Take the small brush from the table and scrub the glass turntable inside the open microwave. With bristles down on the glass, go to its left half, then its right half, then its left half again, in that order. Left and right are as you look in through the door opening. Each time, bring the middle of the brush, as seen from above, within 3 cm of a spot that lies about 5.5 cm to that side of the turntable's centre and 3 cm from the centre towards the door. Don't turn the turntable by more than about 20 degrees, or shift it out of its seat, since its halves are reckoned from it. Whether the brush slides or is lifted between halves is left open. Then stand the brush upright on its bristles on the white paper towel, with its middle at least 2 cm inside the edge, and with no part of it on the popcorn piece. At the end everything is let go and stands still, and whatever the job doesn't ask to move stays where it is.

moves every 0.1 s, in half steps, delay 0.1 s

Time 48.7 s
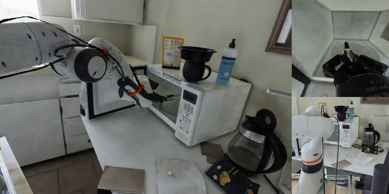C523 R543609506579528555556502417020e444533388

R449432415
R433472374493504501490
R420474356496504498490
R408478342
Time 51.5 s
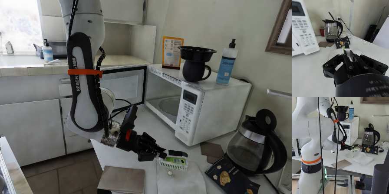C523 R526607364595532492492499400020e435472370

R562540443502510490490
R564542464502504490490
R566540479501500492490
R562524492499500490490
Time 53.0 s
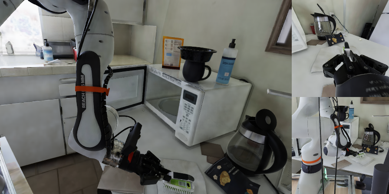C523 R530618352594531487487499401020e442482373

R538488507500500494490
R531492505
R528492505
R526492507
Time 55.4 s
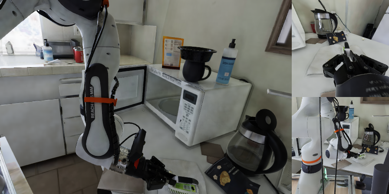C523 R535625353595529489489498401020e447490376

R499500496505504496490
R499498496506506498490
R499498496504506499490
R498498494504506499490
R498498494504506499490
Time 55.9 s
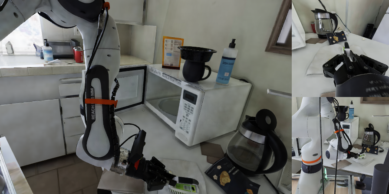C523 R536625354595528489489498401020e447491376

R495498494504506499490
R495498494504506499490
R495500494504506499490
R495498494504506499490
R495498494504506499490
R495498494504506499537
R495498494504506499537
R495498494504506499537
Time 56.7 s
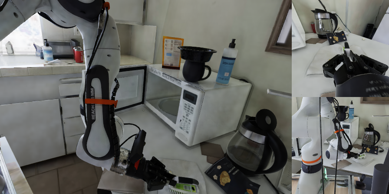C523 R536625354595528489489498401025e447491376

R495500494504504499527
R496500495502504499518
R497500497502502499508
hold
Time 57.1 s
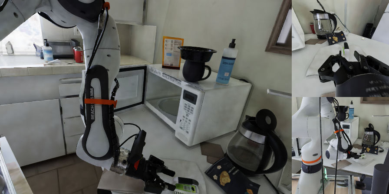C523 R536625353595528488487499401057e447491376

hold
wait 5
R486482502
R474464503
R458440506
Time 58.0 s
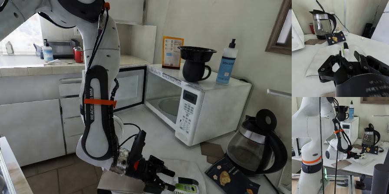C523 R535625353595527487487500401057e447491376

R447416511
R442404512
R442400509
R449408504
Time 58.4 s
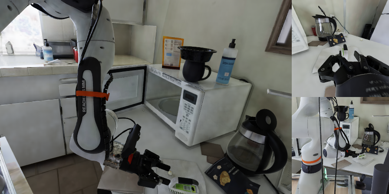C523 R530618354595527487487501401057e443484375

R453416500
R466436497
R477454498
R486468496
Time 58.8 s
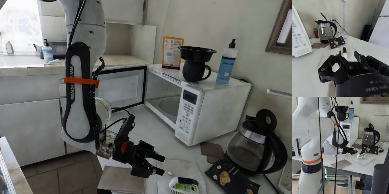C523 R524610355595527487486502401057e438475371

R492476496
R496480498
R497482500
R497480500
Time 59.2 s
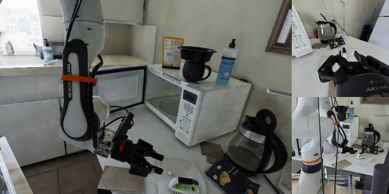C523 R523609354595528487486502401057e437474370

R497480500
R497480500
R497482500
R497480500
R497482500
R496486501
R497488500
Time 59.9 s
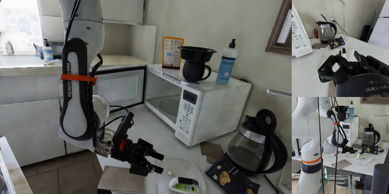C523 R523608354595527487487501401057e436473370

R497488500
R497488500
R497488500
R497488500
R498488501
R497490503
R497494503
R497496500
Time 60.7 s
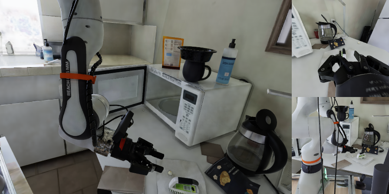C523 R523607354596527487487500401057e436472370

hold
hold
hold
hold
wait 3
